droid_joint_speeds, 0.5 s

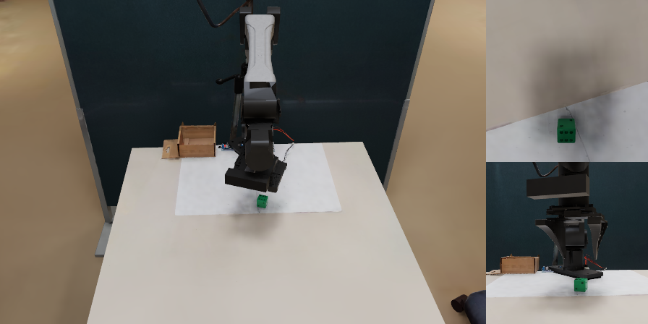R joints 53 86 59 -64 0 17, 112 168 83, -1 -1 -100, 59 -81 1, 64. Camera 649 816 787, -47 -64 -61, -80 59 0

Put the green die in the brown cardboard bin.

[0.02, 0.08, -0.19, 0.27, 0.00, 0.03, 0.28]
